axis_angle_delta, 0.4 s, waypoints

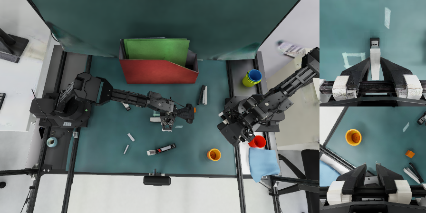R -129 -294 203, -15 20 -97, 79 62 0, 19. L -46 -41 56, 1 2 -100, -100 1 -1, 20. Camera -268 -2 975, 30 -1 -95, 2 -100 1

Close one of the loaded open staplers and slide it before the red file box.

right position: 0.0 0.0 0.0; rotation: 0.36 0.33 -0.88 0.1
left position: 9.0 6.6 2.1; rotation: -0.70 0.45 0.56 1.4; gripper: 0.0
